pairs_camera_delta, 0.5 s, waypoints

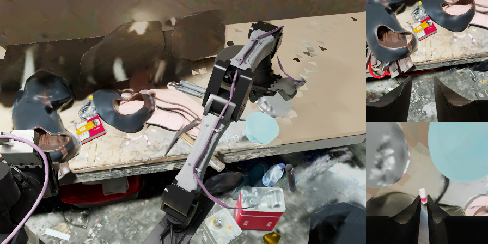R 239 -76 1032, 23 74 64, -63 61 -48, 8. L -303 98 697, -2 -55 83, 100 -1 2, 30. Camera 854, 1 -61 -80

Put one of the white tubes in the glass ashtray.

R: position x=+73 y=-23 z=+9 rotation rx=-0.1 ry=-25.0 rz=-42.5 grip=-8 | L: position x=+0 y=+0 z=+0 grip=+1
